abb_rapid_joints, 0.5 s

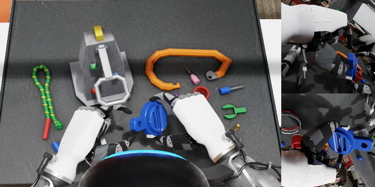R joints -11 -46 38 -1 -23 -10 -20, 299 -42 96, 26 74 -62, 84 14 52, 71, tips 6 56 185, -4 144 181, -14 82 116, -32 84 115, -51 89 116. L joints 8 4 5 -1 37 -39 -11, 271 13 132, 31 -91 -28, -85 -14 -50, 41, tips -2 -68 185, -12 -127 180, -21 -81 116, -38 -83 114, -56 -87 113. Camera 2 17 861, 42 -3 -91, -1 -100 3
T_ROB_R: MoveAbsJ [-11.5,-46.3,38.1,-1.1,-23.3,-9.9,-20.0], vmax, fine, tool0;
T_ROB_R: g_MoveTo 70.8;
T_ROB_R: Set_thumb [5.7,56.0,185.3];
T_ROB_R: Set_index [-4.5,144.1,181.2];
T_ROB_R: Set_middle [-14.4,81.6,115.8];
T_ROB_R: Set_ring [-32.0,83.7,114.9];
T_ROB_R: Set_little [-50.6,88.6,116.1];
T_ROB_L: MoveAbsJ [7.9,3.9,5.4,-0.7,36.5,-38.7,-10.8], vmax, fine, tool0;
T_ROB_L: g_MoveTo 40.8;
T_ROB_L: Set_thumb [-2.4,-68.3,184.9];
T_ROB_L: Set_index [-12.0,-127.5,180.1];
T_ROB_L: Set_middle [-20.9,-81.1,115.9];
T_ROB_L: Set_ring [-37.7,-82.6,113.7];
T_ROB_L: Set_little [-55.7,-87.2,112.7];

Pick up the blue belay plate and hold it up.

T_ROB_R: g_MoveTo 24.8;
T_ROB_R: Set_thumb [5.7,55.7,185.3];
T_ROB_R: Set_index [-4.5,144.0,181.2];
T_ROB_R: Set_middle [-14.4,81.7,115.7];
T_ROB_L: MoveAbsJ [6.7,1.6,4.0,0.7,40.5,-37.9,-8.6], vmax, fine, tool0;
T_ROB_L: g_MoveTo 45.0;
T_ROB_L: Set_thumb [-2.3,-68.1,185.0];
T_ROB_L: Set_index [-12.0,-128.1,180.2];
